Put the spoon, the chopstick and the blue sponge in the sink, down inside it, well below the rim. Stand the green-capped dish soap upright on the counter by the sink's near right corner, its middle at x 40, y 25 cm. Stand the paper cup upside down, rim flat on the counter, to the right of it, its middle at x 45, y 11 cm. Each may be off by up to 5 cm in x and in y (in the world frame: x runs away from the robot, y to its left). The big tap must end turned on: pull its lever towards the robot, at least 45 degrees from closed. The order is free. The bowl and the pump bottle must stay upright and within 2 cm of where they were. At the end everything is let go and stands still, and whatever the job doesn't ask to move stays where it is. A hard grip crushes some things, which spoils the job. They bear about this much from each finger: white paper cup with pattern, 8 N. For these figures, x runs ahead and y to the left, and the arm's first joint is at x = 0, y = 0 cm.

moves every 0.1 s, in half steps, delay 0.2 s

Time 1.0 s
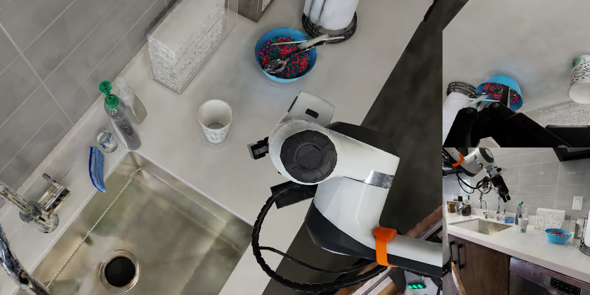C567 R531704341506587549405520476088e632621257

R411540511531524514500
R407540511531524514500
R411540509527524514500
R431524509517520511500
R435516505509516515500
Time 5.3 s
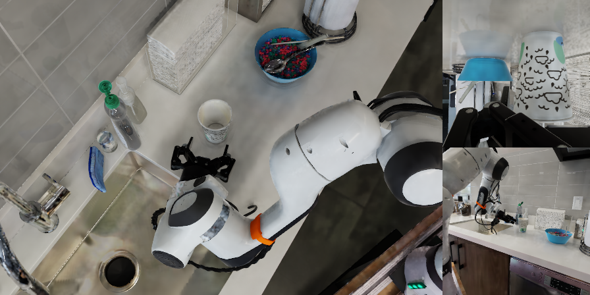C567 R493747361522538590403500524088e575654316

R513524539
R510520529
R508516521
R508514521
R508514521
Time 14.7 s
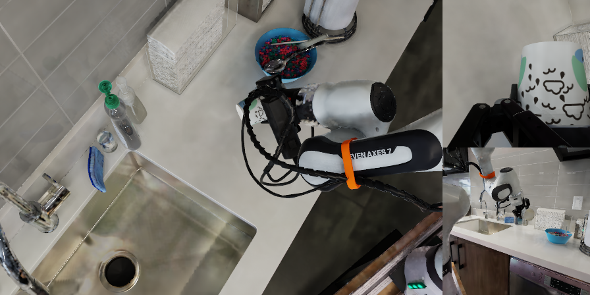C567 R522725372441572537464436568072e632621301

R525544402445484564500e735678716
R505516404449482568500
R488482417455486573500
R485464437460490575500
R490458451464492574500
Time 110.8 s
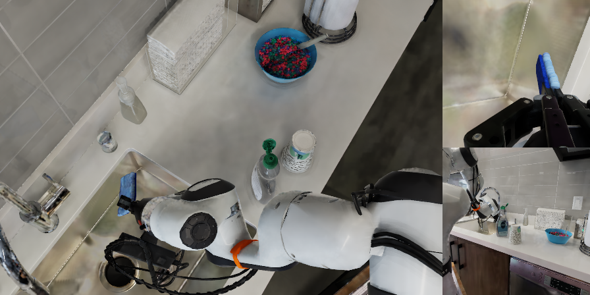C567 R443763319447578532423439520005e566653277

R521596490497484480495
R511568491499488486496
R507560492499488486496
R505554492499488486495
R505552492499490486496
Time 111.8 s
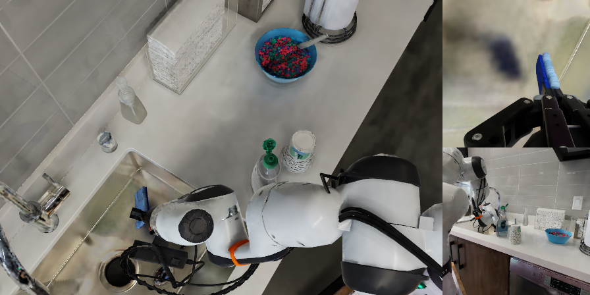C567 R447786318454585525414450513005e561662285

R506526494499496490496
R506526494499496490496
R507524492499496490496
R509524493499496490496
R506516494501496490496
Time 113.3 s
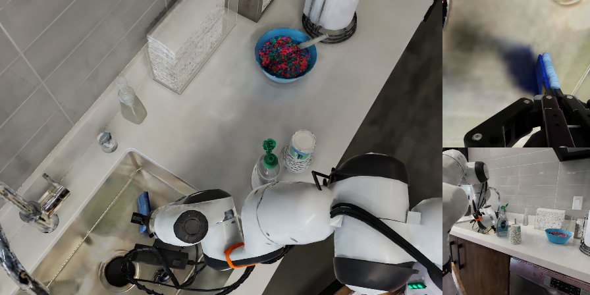C567 R448793317458588523411455510005e559666287

R504496500
R504496500
R504496500
R504496500
R504498498
R504498498
R504498498
R504500498
R504500498
R504500498
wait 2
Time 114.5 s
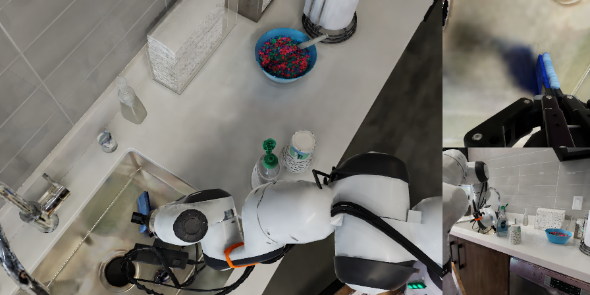C567 R448793317459588522411456510005e559666288

hold
hold
R500500500500500500540
R498500500500500500540
R498500500500500500540
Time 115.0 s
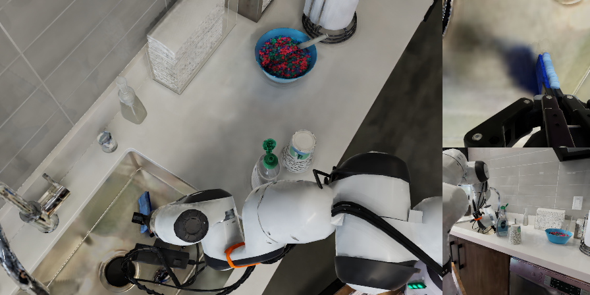C567 R448793317459588522411456511006e559666288

R498500500500500500540
R498500500502500500540
R498500502502500500540
R498500502502500500534
R498500502502500500526
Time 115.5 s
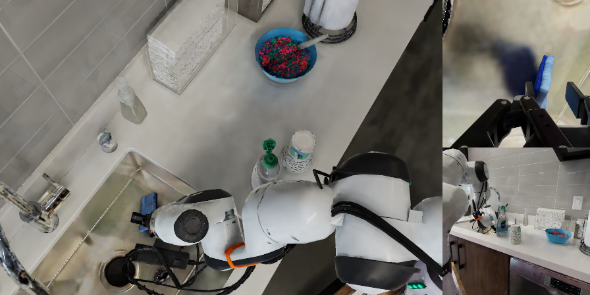C567 R448793317459588522411456511045e559666288

R498500502502500500517
R498500502502500500509
hold
hold
hold
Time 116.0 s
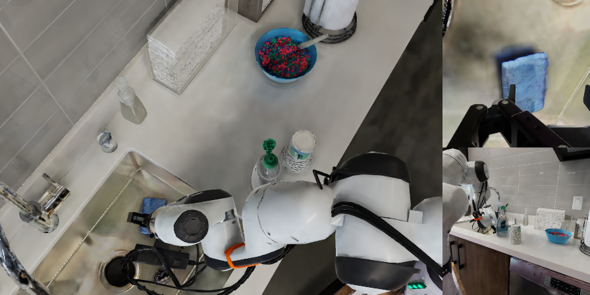C567 R448793316459588522411456510075e559666287

hold
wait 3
R506474494
R513448489
R513420487500500502500
R513402485500500504500
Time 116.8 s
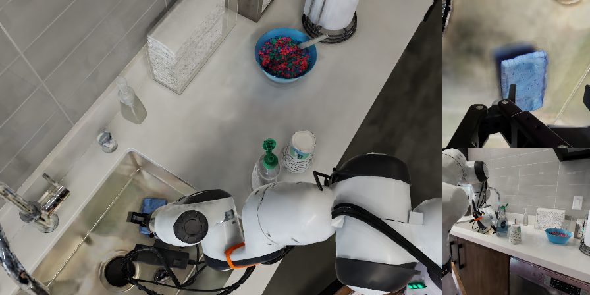C567 R448792317459588523411456510075e560665287

R505384486502500506500
R495376490503498508500
R483364491507496513500
R472358494507496515500
R458360501507496517500
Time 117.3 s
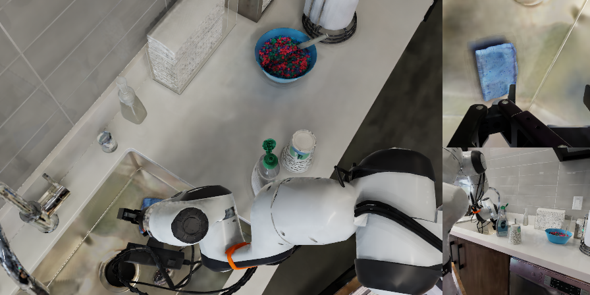C567 R443770315453585524414450508075e565654285

R445364508507496517500
R426376521509496517500
R410386529511494517500
R405408535511494515500
R405428537509494513500
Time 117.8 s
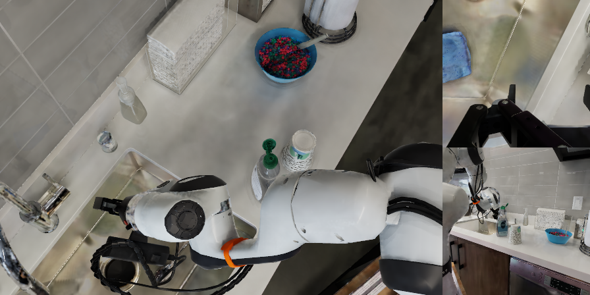C567 R433744316443577527421440505075e570648284

R407446537507494511500
R405460535505492510500
R401472537503494510500
R399482541501494510500
R398496545501494508500
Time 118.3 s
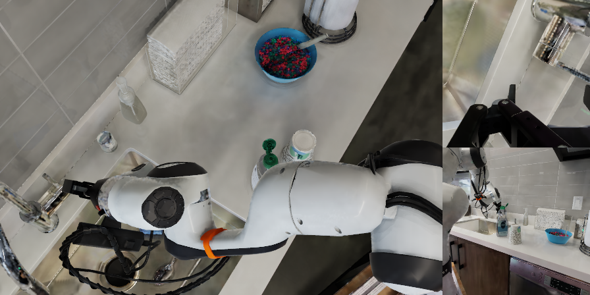C567 R419730322437572530425434501075e567653287

R398510549502494506500
R410518546500496504500
R419522540
R434528531498496504500
R444532526498496504500
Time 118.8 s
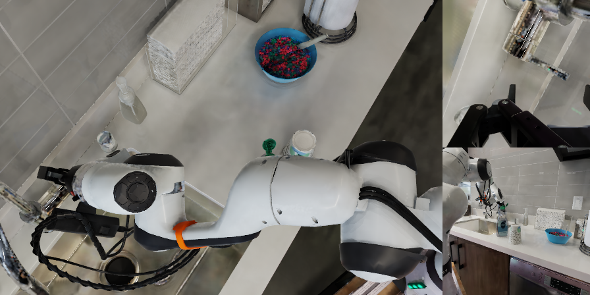C567 R406730329436571531426433500075e560666292

R456538521498496504500
R464542519500496504500
R475540514500496504500
R483536511
R498524504
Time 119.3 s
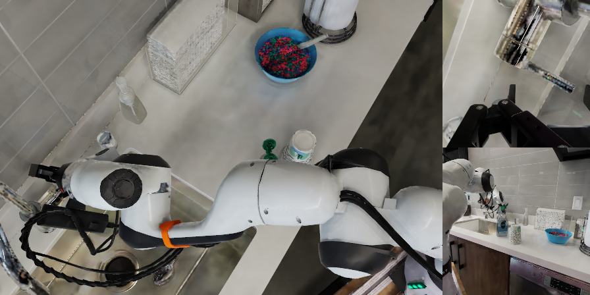C567 R401736331436570531426433499075e556677294

R508514499498496504500
R525506486498496506500
R546504475
R564508469
R579514462
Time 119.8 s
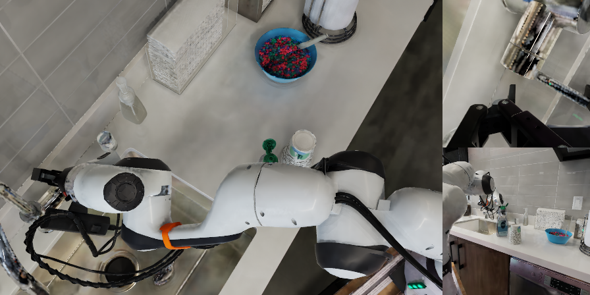C567 R401739330434569530427431498075e556678293

R585526458
R589536458
R587546462496500496500
R583554466496500496500
R574556473496500496500
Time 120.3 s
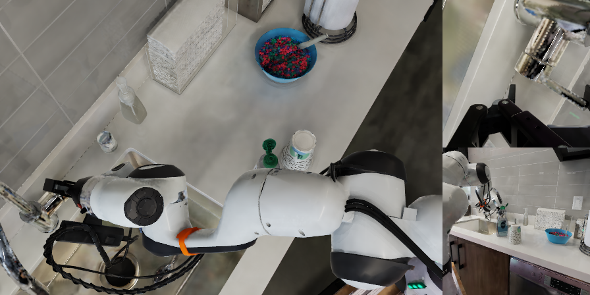C567 R409740323433568530428430498075e559667288

R568556479
R557548486
R551540490
R545506491
R541476491
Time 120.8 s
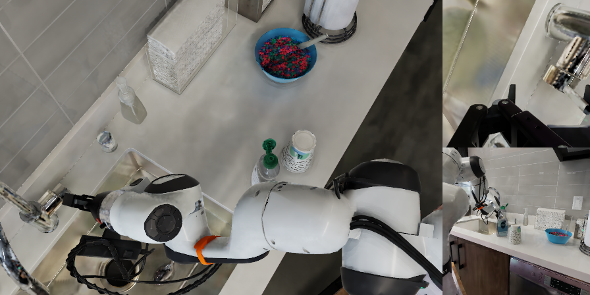C567 R417748318434569530427431498075e561662283

R543450487
R547434481
R556428472
R565430465
R586422452
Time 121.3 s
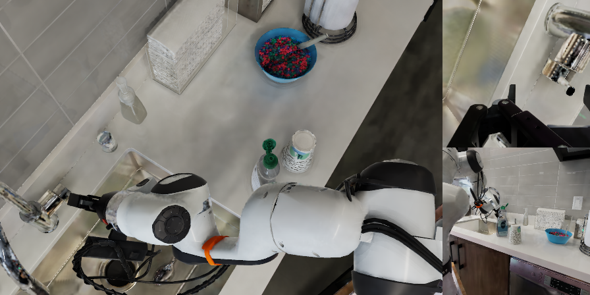C567 R421742317434568530428431498075e564656280

R602412443
R609410440
R609414442496500496500
R585446460496500496500e582428482
R562476476496498496500
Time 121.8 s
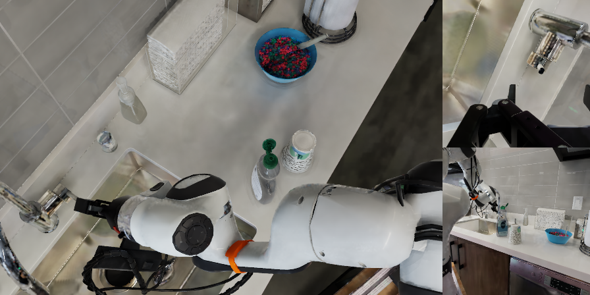C567 R433724308433568531429430498075e576641275

R539498489
R523508494
R512506495
R508502495
R505498492
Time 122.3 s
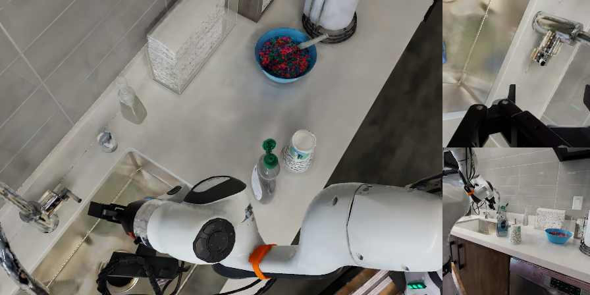C567 R440721306434569530427431499075e584634274

R502496494
R500494496
R500496498
hold
hold
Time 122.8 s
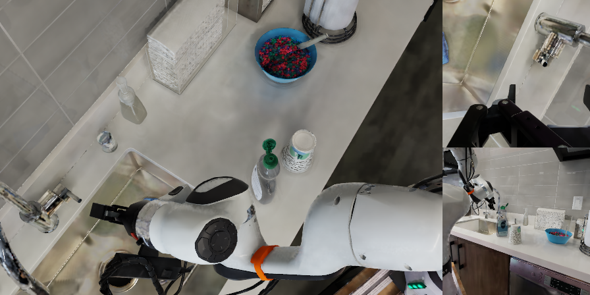C567 R440720305434569530427432498075e585634274

hold
hold
hold
hold
hold
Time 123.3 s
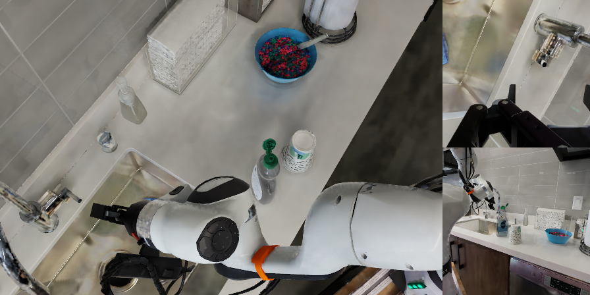C567 R441720305434569529427432498075e585634274

hold
hold
hold
hold
hold
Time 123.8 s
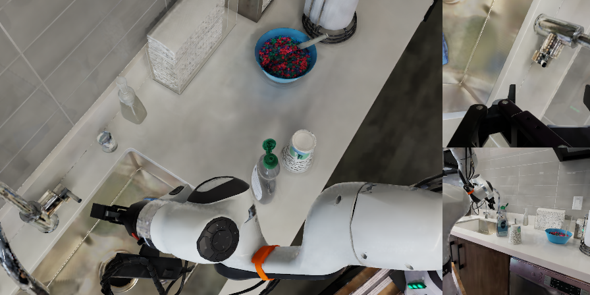C567 R441720305434569529427431498075e585634274

hold
hold
hold
hold
hold
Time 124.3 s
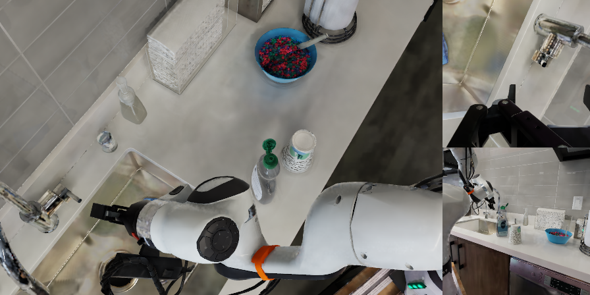C567 R441720305434569529427431498075e585634274

done
